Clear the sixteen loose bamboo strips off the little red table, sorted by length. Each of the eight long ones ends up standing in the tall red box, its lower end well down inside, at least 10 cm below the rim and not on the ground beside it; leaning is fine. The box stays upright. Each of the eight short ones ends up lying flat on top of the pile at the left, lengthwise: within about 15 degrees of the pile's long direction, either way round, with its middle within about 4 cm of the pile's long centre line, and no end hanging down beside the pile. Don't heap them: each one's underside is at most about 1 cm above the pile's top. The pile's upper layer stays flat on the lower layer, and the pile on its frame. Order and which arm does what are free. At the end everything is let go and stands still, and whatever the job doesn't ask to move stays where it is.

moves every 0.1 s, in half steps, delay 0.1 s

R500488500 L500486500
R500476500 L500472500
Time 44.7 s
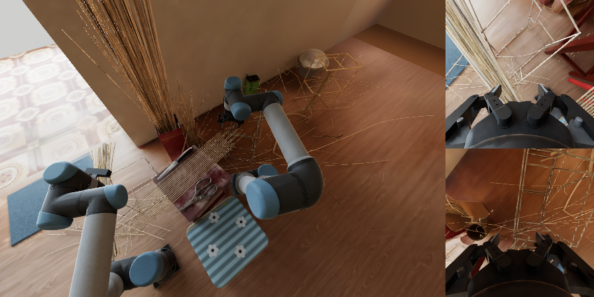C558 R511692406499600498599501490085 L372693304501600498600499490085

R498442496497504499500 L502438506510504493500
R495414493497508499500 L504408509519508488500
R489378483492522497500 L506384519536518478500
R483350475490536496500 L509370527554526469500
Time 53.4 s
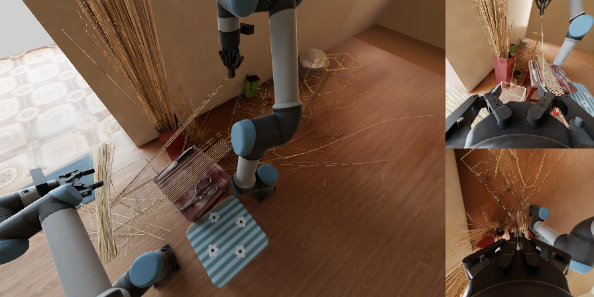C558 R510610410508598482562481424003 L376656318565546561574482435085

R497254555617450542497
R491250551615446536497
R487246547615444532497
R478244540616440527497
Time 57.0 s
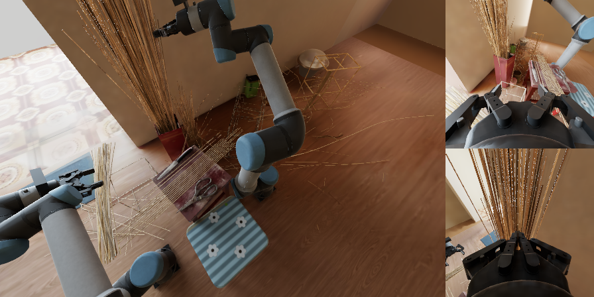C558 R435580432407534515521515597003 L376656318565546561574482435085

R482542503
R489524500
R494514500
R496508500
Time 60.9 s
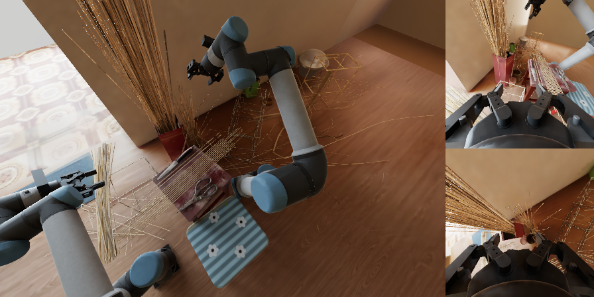C558 R475622412452584527588545515085 L378656316565548560574482435073

R570662392410572466500 L585538419473510507485
R567660391411572464500 L591540412471512508493
R564658390412570461500 L594542408469512509500
R558654391414570460500 L594542408469512509500
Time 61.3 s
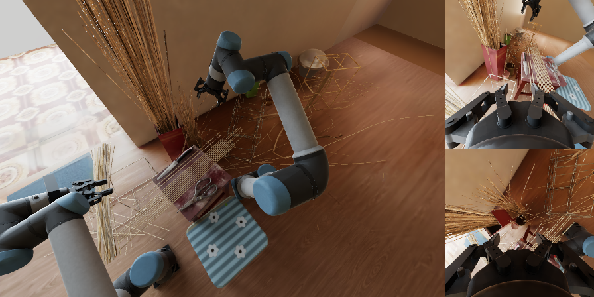C558 R482639401468594508592533477085 L386660309565554553572478434055

R553648393417568457500 L592542409469512509500
R544632403425560460500 L578536422474510506500
R535616414434554463500 L564530436478508505500
R526588433449540472500 L542520456486506504500
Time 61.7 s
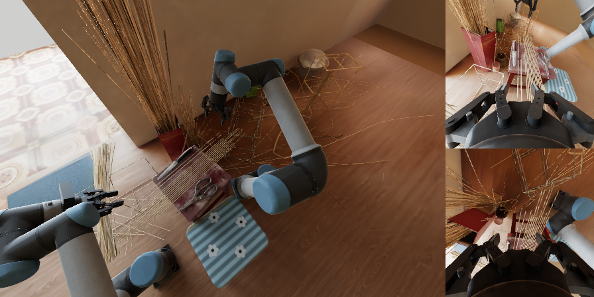C558 R490659387483596477582501442085 L398665297566563541569472434055

R519566448462530477500 L527514471492504501500
R513544469476520484500 L515508483
R507526482485512491500 L507506491
R503516492491506495500 L504504494
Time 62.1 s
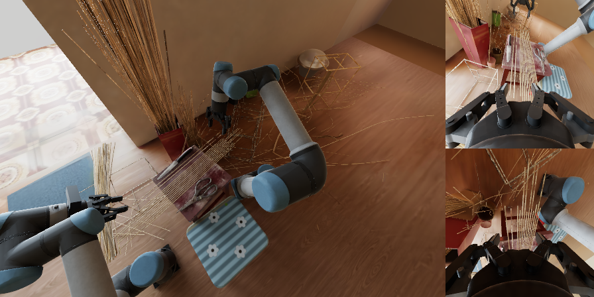C558 R492668380488592463572482433085 L402666293566566537568469434055

R501510497495504498500 L503504497
R500506500 L501504497
R500504500
hold
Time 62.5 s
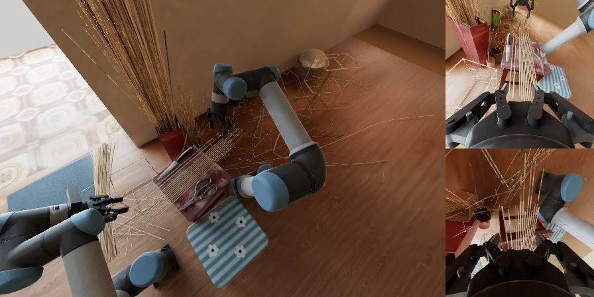C558 R493669379489591461570480432085 L402667293566566537568469433055

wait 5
R498510501 L503508507
R497520503 L506518515
R495552504 L514550527
R493580505 L523580538
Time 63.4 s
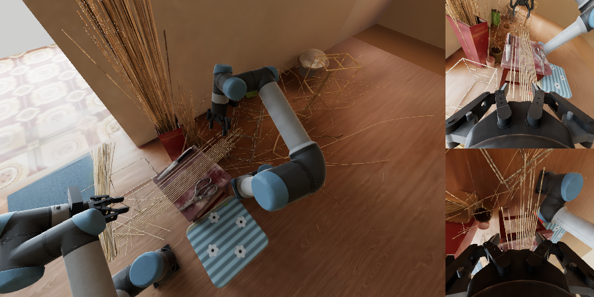C558 R493670379489591460570479432085 L402667293566566537568469434055

R500598500 L528598531
R506606493 L533606523
R518584481504498498500 L538584503
R530560472505498496500 L541558485
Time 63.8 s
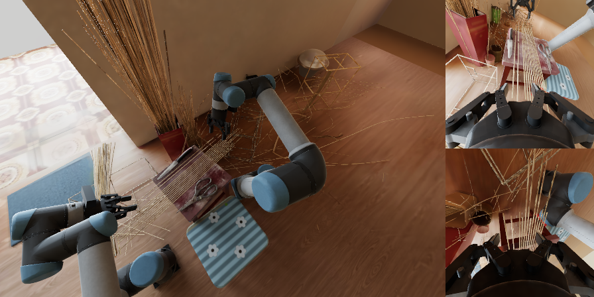C558 R492681379489591460570479432085 L405678297566566537568469434055

R546534459509496492500 L552534465
R558518447512496488500 L561518448
R568508439516494487500 L568508439
R574504434518494486500 L572504433
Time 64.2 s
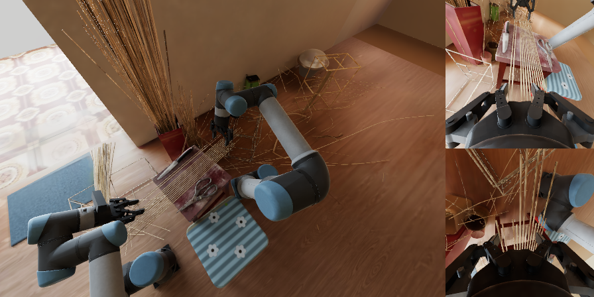C558 R497687375492592463570479432085 L411684293566566537568469434055

R573504437516494487500 L570502434
R569502438516496487500 L565500438
R557502454512496488500 L553500450
R545502468511498489500 L540500461
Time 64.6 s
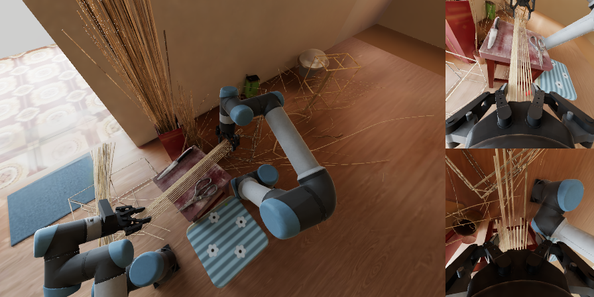C558 R506687367498595469570479432085 L420684286566566537568469434055

R544500497505496487500 L521490478
R546500522501496482500 L506480493
R556496546493496473500 L480458515504498500500
R563494562485496465500 L458440533506498500500
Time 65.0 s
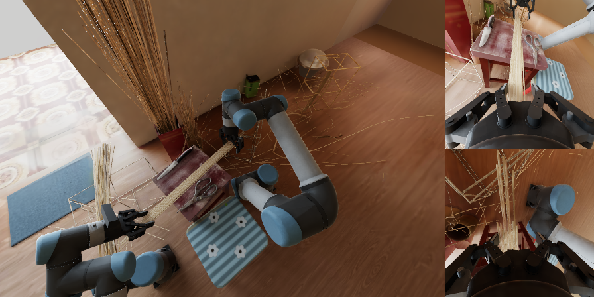C558 R511687366504596471570477432085 L423683282566566537568469434055

R564488575470496454493 L428424556512496497500
R563484582458496446493 L406414575516494496500
R550484568444500444481 L386412589519492494500
R539486551435504443481 L373414599523490493500
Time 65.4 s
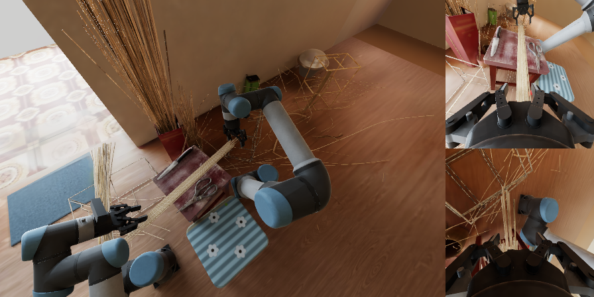C558 R519687373521590461565457437082 L416676288566564540569471433055

R530490529426510442474 L363420603525490492500
R523492512421516442476 L360424605527490493500
R514494503428518448474 L356430606527488493500
R509494501437518453477 L354434607527488493500
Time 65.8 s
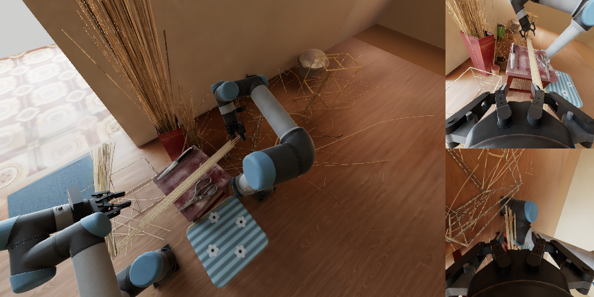C558 R523686377538567436549427453061 L400666300566558548570475434055

R502474504453514455479 L364440601526490494500
R496454506465510454481 L372446593524490494500
R492434508472506449479 L399458575520492496500
R489420509474504444482 L420466558516494496500
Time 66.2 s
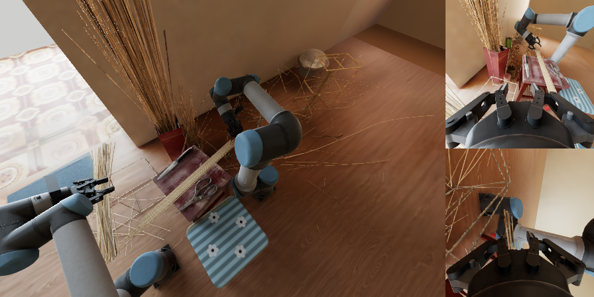C558 R524684377544542420529410469040 L384659312565550557573480434055

R489426509477504447474 L449476539510496498500
R490436507480504452477 L469484524508498499500
R492446506486502467473 L482490514
R493454505491500478475 L491492508
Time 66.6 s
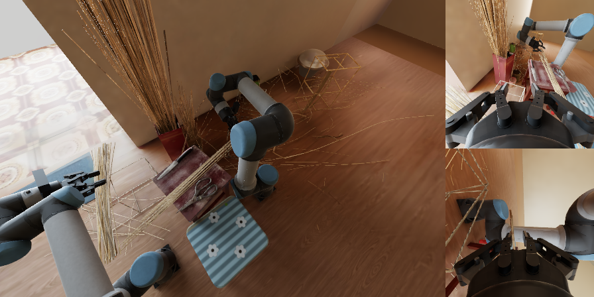C558 R523675378549523416508403478020 L377657317565547560574482435055

R495444504492500492485 L495494504
R497432503490500502488 L497494503
R499430503491500508500 L498494501
R499430503489500511500 L498496501
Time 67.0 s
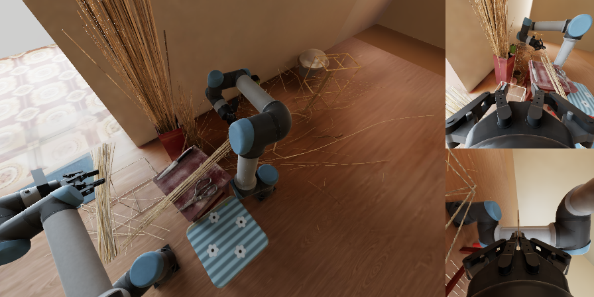C558 R522669378550516415502402483003 L376656318565546561574483435055

R499448503491500510500
R500466500494498507497
R500480500
R500488500
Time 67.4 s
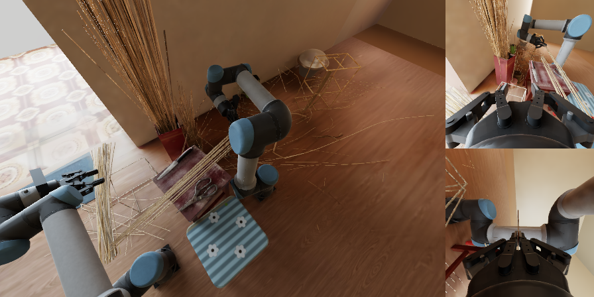C558 R522662378549514414506401487003 L376655318564546561574483435055

R500494500
R498496501
hold
hold
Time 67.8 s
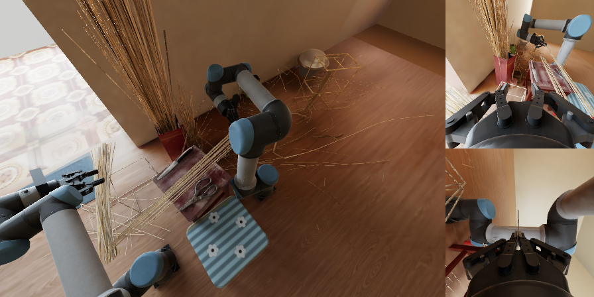C558 R522661378550514414506401487003 L376655318564546561574483435055

hold
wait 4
R501494502505500502497
R500488506509500507497
R497468514524498516497
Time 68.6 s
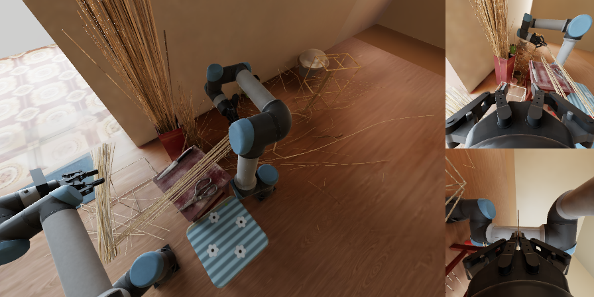C558 R522661378550515415507401487003 L376656318564546561574483435055

R494450522536496524497
R489422535557492537497
R486398545572488548497
R481374553587484557497
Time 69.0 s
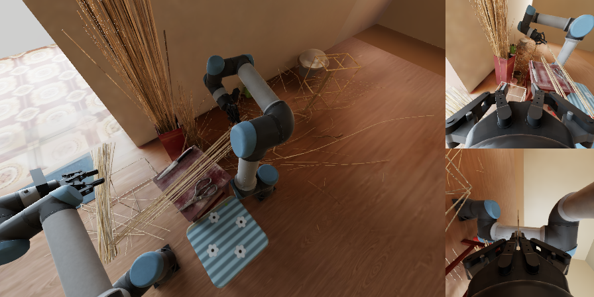C558 R521657380549527417514404477003 L376656318564546561574483435055

R477354559598480563497
R474338563603474565497
R473326564609472567497
R467314562609466567497
